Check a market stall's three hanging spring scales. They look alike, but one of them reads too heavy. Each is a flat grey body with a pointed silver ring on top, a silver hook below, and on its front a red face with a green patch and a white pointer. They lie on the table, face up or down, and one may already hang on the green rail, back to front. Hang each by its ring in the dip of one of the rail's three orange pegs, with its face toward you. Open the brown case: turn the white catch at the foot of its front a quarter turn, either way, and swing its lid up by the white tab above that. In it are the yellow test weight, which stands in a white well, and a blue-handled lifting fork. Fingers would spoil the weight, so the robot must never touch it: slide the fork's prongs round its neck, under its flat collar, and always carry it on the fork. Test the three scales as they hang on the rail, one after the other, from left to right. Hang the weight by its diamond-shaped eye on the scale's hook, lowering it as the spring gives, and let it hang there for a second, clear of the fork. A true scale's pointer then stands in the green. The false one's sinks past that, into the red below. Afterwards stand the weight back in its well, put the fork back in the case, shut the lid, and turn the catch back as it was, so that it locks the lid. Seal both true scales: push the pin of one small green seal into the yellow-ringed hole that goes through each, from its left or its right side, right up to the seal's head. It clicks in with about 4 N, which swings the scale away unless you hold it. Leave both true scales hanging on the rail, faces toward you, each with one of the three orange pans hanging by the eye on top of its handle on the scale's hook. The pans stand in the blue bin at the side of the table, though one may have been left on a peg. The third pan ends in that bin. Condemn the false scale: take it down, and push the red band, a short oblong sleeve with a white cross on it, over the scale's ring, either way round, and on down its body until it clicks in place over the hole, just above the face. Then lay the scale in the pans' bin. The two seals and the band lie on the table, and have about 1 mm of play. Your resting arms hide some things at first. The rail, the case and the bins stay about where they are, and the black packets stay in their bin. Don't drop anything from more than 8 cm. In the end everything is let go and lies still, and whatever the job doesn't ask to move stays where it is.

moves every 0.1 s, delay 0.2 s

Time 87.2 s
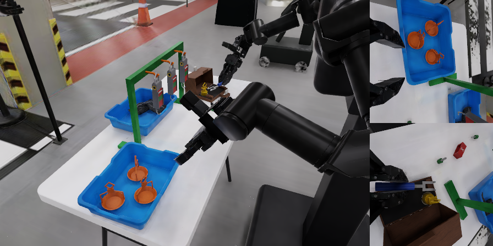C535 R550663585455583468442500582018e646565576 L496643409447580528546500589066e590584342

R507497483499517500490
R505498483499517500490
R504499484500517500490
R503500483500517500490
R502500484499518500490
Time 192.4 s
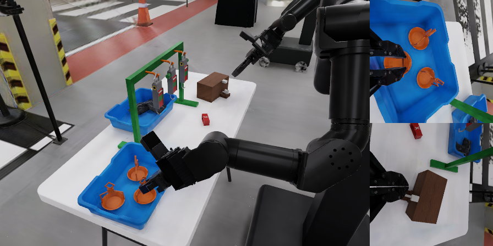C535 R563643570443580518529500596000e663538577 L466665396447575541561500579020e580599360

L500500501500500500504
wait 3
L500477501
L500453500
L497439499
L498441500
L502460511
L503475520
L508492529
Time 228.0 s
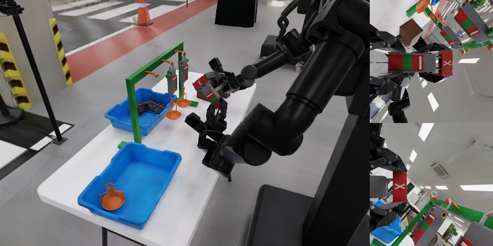C535 R513617494436465432434570526064e629598549 L533637489516478596565429473044e553593373

R507508497
R508509497
R508510497
R507509497
R506508497
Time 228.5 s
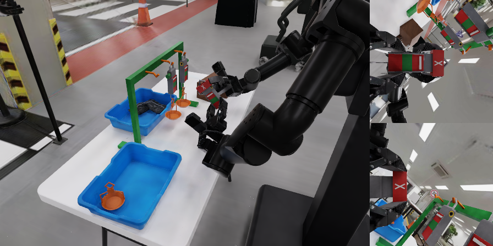C535 R517621492436465432434570526064e631599548 L533637489516478596565429473044e553593373

R505507497
R505506497
R505507497
R506508497
R506507497
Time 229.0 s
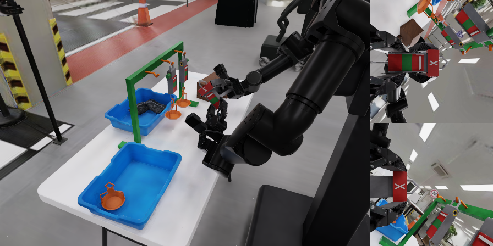C535 R519623492436465432434570526064e632600547 L533637489516478596565429473044e553593373

R503504499
R503503499
R502503499
R502503499
R502503499
R502503499
R502503499
R502502499
R502502499
R501502499
R501502499
R501501499
R501501499
R501501499
R501501499
R501501499
R501501499
R501501499
R500500499
R499499500
R500499500500500500519
R500499500500500500519
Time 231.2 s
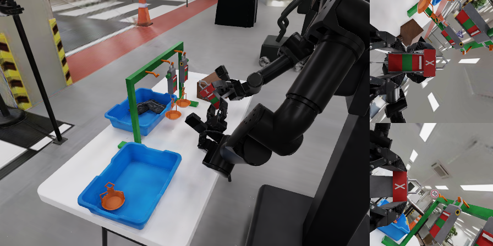C535 R520625491436465432434570526064e632600547 L533637489516478596565429473044e553593373

R498498501500500500516
R496495503500501501507 L505505499
R496494504 L505504499
R496495503 L504504499
R497497502 L502502499
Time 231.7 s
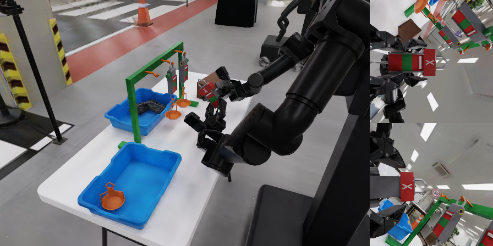C535 R521626490436466431434571526082e633600547 L532637489516478596566429473044e553593373

R498498501
R508504510
R517509519
R522515524
R521514522502501499500
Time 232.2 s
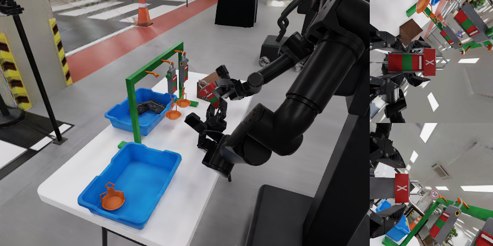C535 R524626495436464432433570526082e634599548 L533637489516478596565429473044e552592372

R517510522505504498500 L491502489494500503490
R513506522508506497500 L481505478488499505490
R511502519511507497500 L472503473486499506490
R509500518513507497500 L476501476487500506490
R508498518514508497500 L476500476487500506490
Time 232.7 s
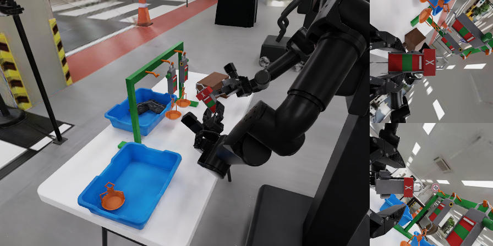C535 R530630505430473433438569537082e642595554 L528639482516491598568429482044e551587367

R506497519514509497500 L476501475486500506490
R507497518514509497500 L475501475486499506490
R507498517515509496500 L475501475487499506490
R507498517514509496500 L476502475487500506490
R507496517514508497500e517479510 L475502475487500506490
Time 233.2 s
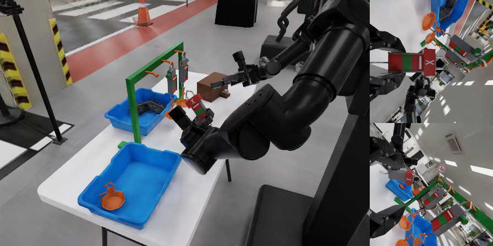C535 R533630516419495442451558564082e653584563 L516642468515518597575434501044e547573356

R507498518515508497500 L474501475487499506490
R506498519514509496500 L474501475487499506490
R506497518514509496500 L474500475487500506490
R507497517515509497500 L473499476486500506490
R506497517515509497500 L472499476487499507490
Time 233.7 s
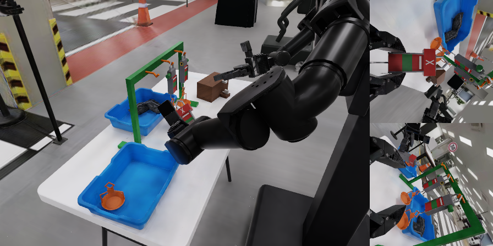C535 R535629528409517461469538587082e660571569 L504645452512546588581445518044e545563351

R506498517514508496500 L472499476487499507490e501492496
R506498517514508496500 L473500475487499506490e500494498
R506498518514509496500 L472499476488499506490
R506498517514509496500 L472500475487499507490
R506498517515508496500 L471500475486499507490
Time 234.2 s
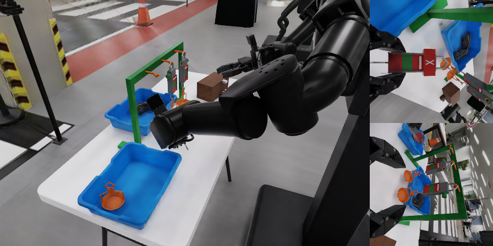C535 R537628540406530484488513598082e662561573 L492648438506568573586459530044e544558349

R504499508508504498500 L472499475486499506490
L473499476487499506490
R501501499 L473500475487500507490
R501502499 L473502475487500506490
R501502499 L474502475487499506490
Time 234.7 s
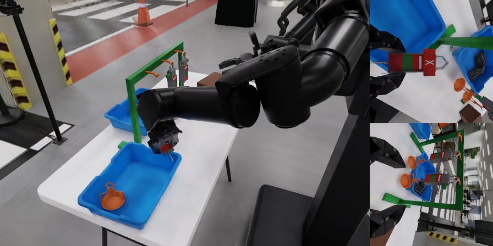C535 R539627544406534495495500600082e662557575 L479649424498585552589478539044e542555351

L474502475487499506490
L476504476487499506490
L477505478488499505490
L485515486492500503490
L491524493496500502490
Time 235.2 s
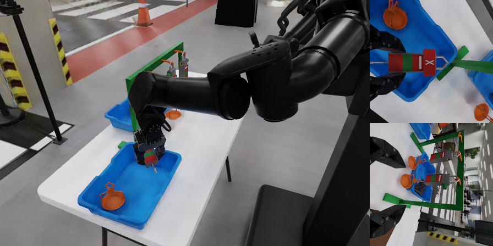C535 R539627544406534495495500600082e662557575 L468652411489594532590496543044e539555354

L497533496e499520510
L499534497e501521510
L501521501
L499516500
L496516500
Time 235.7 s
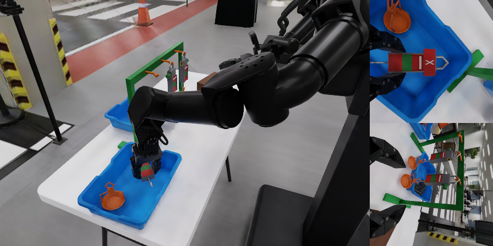C535 R539627544406534495495500600082e662557575 L466665408488596527591500543044e537561359

L498518500
L499515499
L499508499
L498506499
L497506500
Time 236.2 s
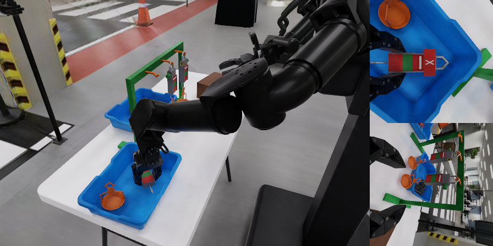C535 R539627544406534495495500600082e662557575 L466673408487595527590500543044e537565362

L499508500
L500508500
L499507500
L499505500
L499503500
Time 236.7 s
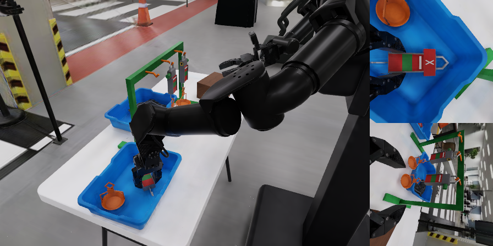C535 R539627544406534495495500600082e662557575 L465676408487595527590500543044e536567364

L499503500
L498502500500500500515
L498501500500500500515
L498500500500499501512
L499500500500500501505
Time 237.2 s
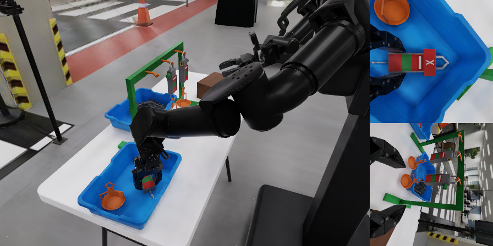C535 R539627544406534495495500600082e662557575 L465678408488596527590500543049e536568365

hold
hold
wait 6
L502482496
L504464492
L501454491
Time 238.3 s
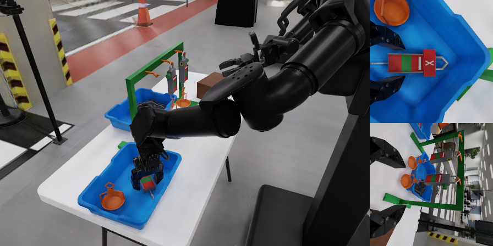C535 R539627544406534495495500600082e662557575 L466676407488596527590500543057e537565362

L502455496
L504456495
L504455494
L501472498
L499490502
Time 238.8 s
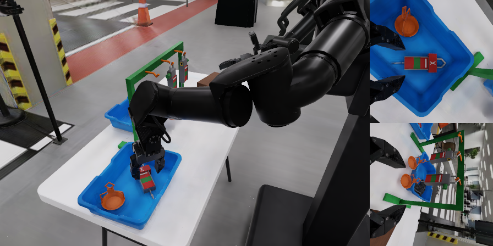C535 R539627544406534495495500600082e662557575 L468654402487596526590500543057e540556353

L502500502
L501500501
hold
hold
hold
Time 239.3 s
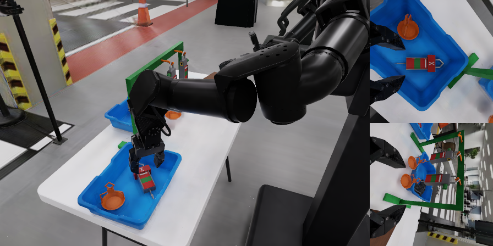C535 R539627544406534495495500600082e662557575 L468651402487595527590501543057e541553351

hold
hold
hold
hold
hold
